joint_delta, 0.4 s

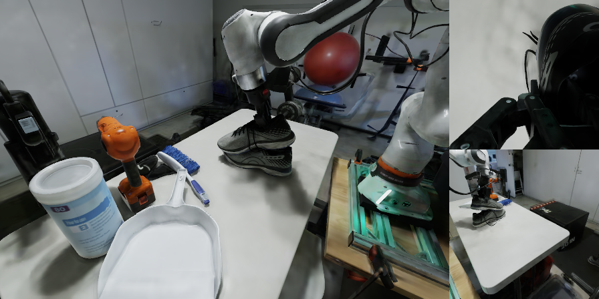R joints 5 7 20 -111 -12 94 20, 445 147 168, -31 -32 -89, -18 94 -27, 35. Camera 299 748 451, 39 -74 -55, -87 -49 3

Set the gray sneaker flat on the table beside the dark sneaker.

R493474496467504531493465
